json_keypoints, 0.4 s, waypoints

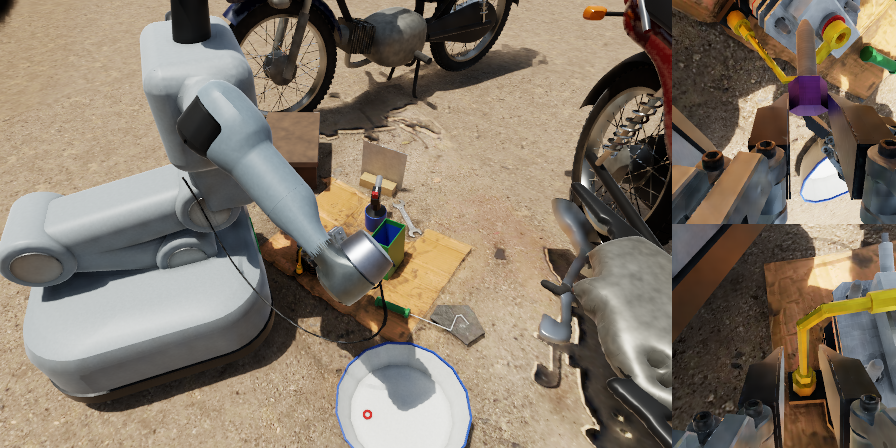R 176 -56 143, -36 73 -58, 90 43 -2, 20. L 148 72 241, 29 -53 -80, 86 -21 46, 19. Camera -20 -871 1109, 24 66 -71, 94 -35 0
{"right": {"points": [218.8, -144.0, 212.3, 157.8, -64.5, 143.3, 193.6, -47.6, 142.5]}, "left": {"points": [112.5, 134.9, 336.3, 164.6, 67.5, 249.6, 131.0, 75.7, 231.8]}}

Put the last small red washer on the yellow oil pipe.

{"right": {"points": [230.2, -232.2, 271.8, 165.1, -181.2, 180.4, 210.5, -147.7, 184.2]}, "left": {"points": [112.5, 134.8, 336.4, 156.5, 69.4, 245.4, 139.2, 73.5, 236.2]}}
